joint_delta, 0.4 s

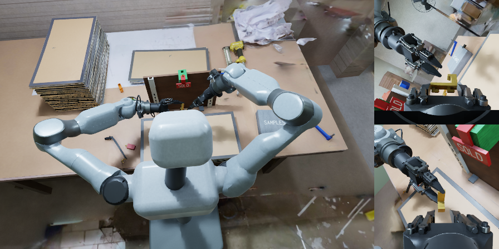R joints 97 57 -139 103 122 -35 -51, 416 -96 265, -2 66 -76, 70 -53 -47, 32. L joints 129 40 -82 -108 -23 -32 2, 432 -54 249, 6 -98 -21, -49 16 -86, 54. Camera -193 -37 1215, 47 -3 -88, -9 -100 -1

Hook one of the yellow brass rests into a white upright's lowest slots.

R500500500500500500500501 L508504491504511493493459
